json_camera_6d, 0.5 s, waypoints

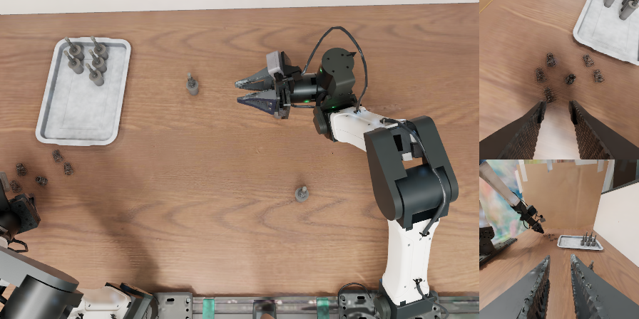R 6 -134 793, -100 7 0, -6 -95 32, 31. L -475 93 874, -13 -35 93, 94 -33 1, 31. Camera 895, -3 -33 -94
{"right": {"position": [0.006, -0.134, 0.793], "rotation": [-0.026, -0.319, -0.947, -0.065, -0.945, 0.320], "gripper": 0.031}, "left": {"position": [-0.475, 0.093, 0.874], "rotation": [-0.300, -0.876, -0.378, 0.945, -0.328, 0.010], "gripper": 0.031}}

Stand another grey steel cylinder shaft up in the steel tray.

{"right": {"position": [0.006, -0.134, 0.793], "rotation": [-0.026, -0.317, -0.948, -0.065, -0.946, 0.318], "gripper": 0.031}, "left": {"position": [-0.317, -0.039, 0.862], "rotation": [-0.047, -0.785, -0.618, 0.995, 0.018, -0.099], "gripper": 0.031}}
